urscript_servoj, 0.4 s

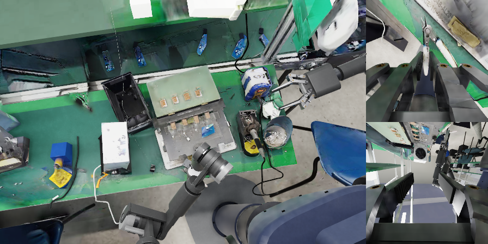R joints -85 43 79 -107 129 70 94, 368 -174 296, 1 99 -10, -99 0 -11, 52. L joints 52 94 134 106 143 138 -98, 255 147 62, -11 5 -99, 52 -85 -11, 12. Camera 183 230 1226, 24 -10 -97, -38 -92 0
servoj([-1.4826, 0.7444, 1.3733, -1.8669, 2.2483, 1.2263, 1.6456]) # right
rq_move(76) # right
servoj([0.9144, 1.6413, 2.3393, 1.8497, 2.4883, 2.4112, -1.7042]) # left
rq_move(213) # left

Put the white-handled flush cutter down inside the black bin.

rq_move(70) # right
servoj([0.8391, 1.7624, 2.0727, 1.7363, 2.2142, 2.4274, -1.5468]) # left
rq_move(255) # left
